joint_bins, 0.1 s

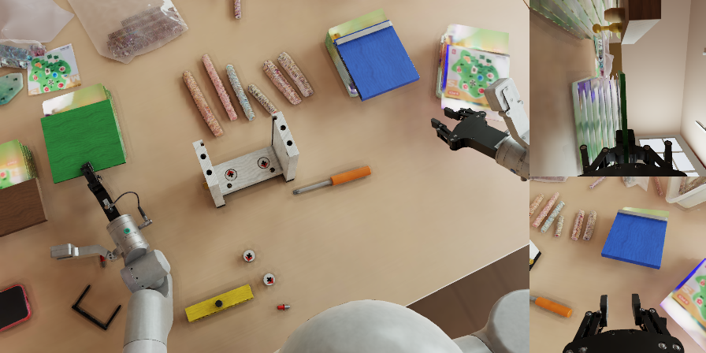R joints 58 106 -96 -115 76 -4 9, 388 -389 194, 78 31 -55, 37 -93 0, 29. L joints -7 15 22 -61 -121 -22 -29, 564 314 64, 97 24 0, 0 0 100, 5. Camera 130 64 1126, 27 -9 -96, -32 -95 0

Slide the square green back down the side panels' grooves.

128 128 128 128 128 128 128 104 131 132 128 117 129 125 134 0
